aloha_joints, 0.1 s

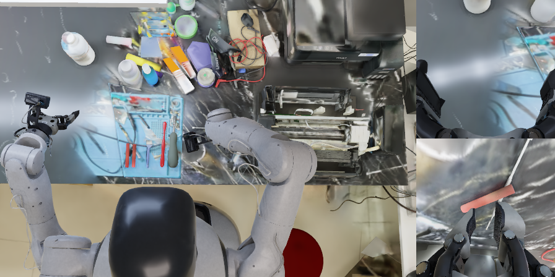R joints 32 -79 -63 -96 -15 -24 24, 399 -128 42, 5 5 -100, 95 29 6, 23. L joints 89 -67 -116 -116 51 -19 -67, 447 404 173, 77 -13 -62, -16 -99 1, 121. Camera 193 -103 1484, 13 0 -99, 4 -100 0
[1.547, -1.174, -2.031, -2.023, 0.884, -0.340, -1.166, 1.00, 0.566, -1.372, -1.094, -1.681, -0.270, -0.412, 0.410, 0.19]

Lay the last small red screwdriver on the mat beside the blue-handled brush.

[1.547, -1.174, -2.031, -2.023, 0.884, -0.340, -1.166, 1.00, 0.547, -1.347, -1.068, -1.672, 0.056, -0.250, 0.551, 0.19]
